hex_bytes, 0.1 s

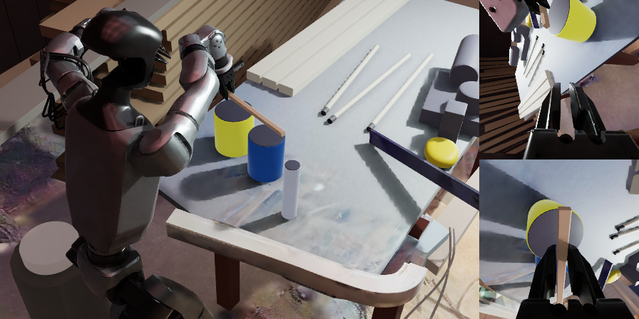R -30 796 1175, 21 96 16, 75 -27 61, 11. L -195 760 1289, 80 59 -12, -60 78 -19, 10. Camera 957, 0 65 76, 100 0 0

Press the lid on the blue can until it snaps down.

8127ED81080E7F37F5FFF80A7FC805800800800DD5
